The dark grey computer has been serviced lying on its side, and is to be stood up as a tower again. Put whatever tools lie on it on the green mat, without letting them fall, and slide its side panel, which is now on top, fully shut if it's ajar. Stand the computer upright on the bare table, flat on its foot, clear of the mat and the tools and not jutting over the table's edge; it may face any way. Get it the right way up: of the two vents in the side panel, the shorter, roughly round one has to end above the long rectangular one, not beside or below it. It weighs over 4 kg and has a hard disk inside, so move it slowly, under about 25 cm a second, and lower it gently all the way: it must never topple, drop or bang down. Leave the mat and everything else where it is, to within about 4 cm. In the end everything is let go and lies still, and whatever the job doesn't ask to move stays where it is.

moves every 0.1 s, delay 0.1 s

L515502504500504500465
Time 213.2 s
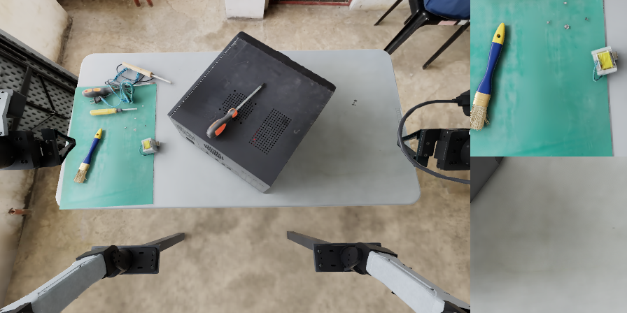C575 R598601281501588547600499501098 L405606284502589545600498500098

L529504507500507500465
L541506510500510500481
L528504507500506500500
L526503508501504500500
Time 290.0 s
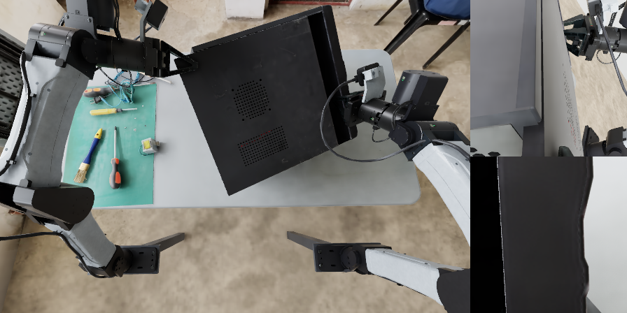C575 R575632322468565568593507537026 L480598324595531504528424441012

R494484520505499499490 L492499511501498497490
R493483525507498499490 L490499513502498496490
R491482528508498500490 L488498514502497496490
R490482531510497500490 L487497515502497496490
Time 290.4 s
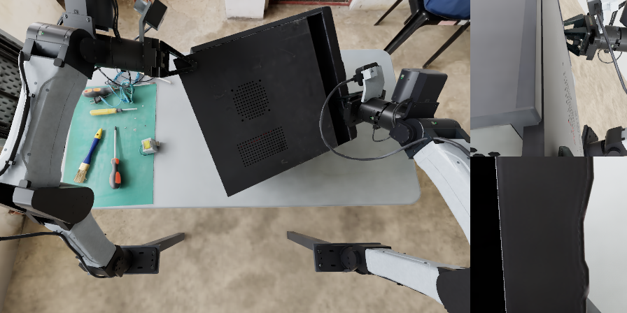C575 R574632322468568566593507537026 L479598324595532505528424442012

R489482532511497500490 L486497516502497496490
R489481534511497500490 L486497516502497495490
R488481535512497500490 L485496517503497495490
R488481536512497500490 L484496517503497495490
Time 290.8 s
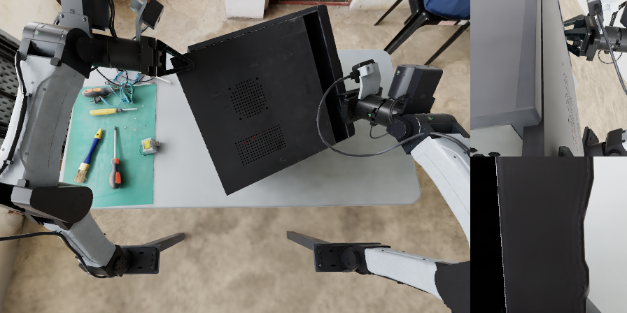C575 R572632324468568566592507538026 L478598325595532506529423443012

R489480536513497500490 L485496517503497495490
R489480537514497500490 L484497518503497494490
R489480538514497500490 L484497518504497494490
R489479539515497500490 L484498518504498494490
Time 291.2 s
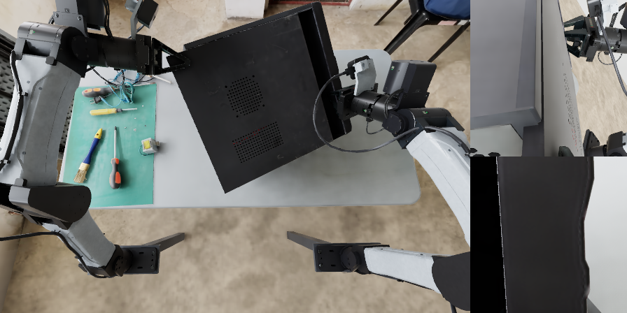C575 R570632327467568565592507539026 L476598326595531508530423444012

R488479540515497500490 L484498519504498494490
R489479540515497500490 L484498518504498494490
R489479540516497500490 L484498518505498493490
R490478540516497500490 L485499518505498493490
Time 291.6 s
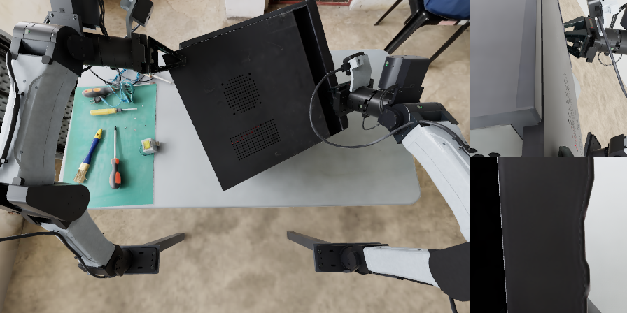C575 R568632329466568565591507541026 L473598327595531509531423444012

R490478539516497500490 L485499518505498493490
R490478540517496501490 L486497517505498494490
R490478539517496501490 L486496516505498494490
R490477539517496501490 L486496516505498494490
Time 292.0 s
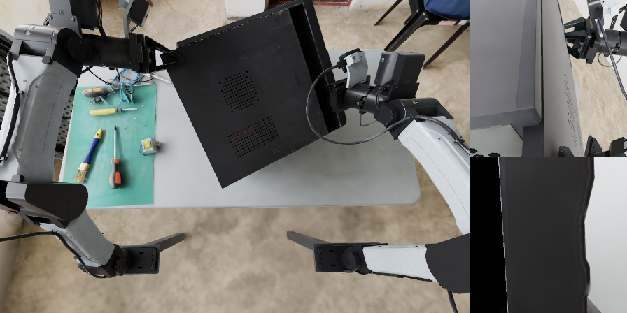C575 R567632332466568565591505542026 L472599329595530511531422445012

R490477539517496501490 L486496515505498494490
R490477538517497501490 L486496515505498494490
R491477536517497502490 L487496514505499494490
R492477535517497502490 L488495513505499494490
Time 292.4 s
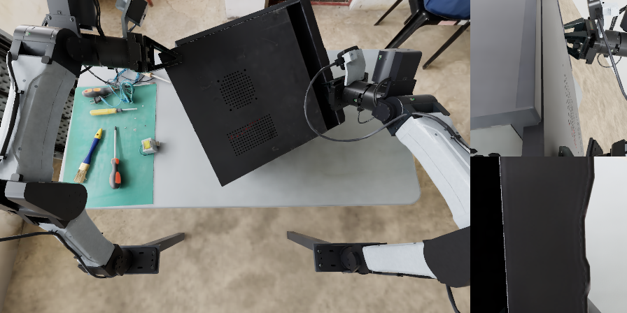C575 R566632333466567565590505542026 L471599329595529511531422445012

R492477534516497502490 L488495513505499494490
R492477534516497502490 L489495513505499494490
R492477534516497502490 L489495512505499494490
R493477533516497502490 L489495512505499495490
R493477530516497502490 L490493510505499495490
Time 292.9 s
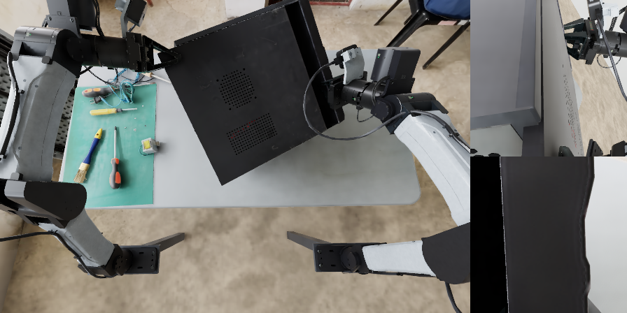C575 R565632335466567565590504543026 L470600330595529512531422446012

R496477526516498503490 L494491508506500496490
R498477524516499503490 L497490506507501496490
R499477523515499502490 L498488506507501496490
R498476522515499502490 L499488505508501496490
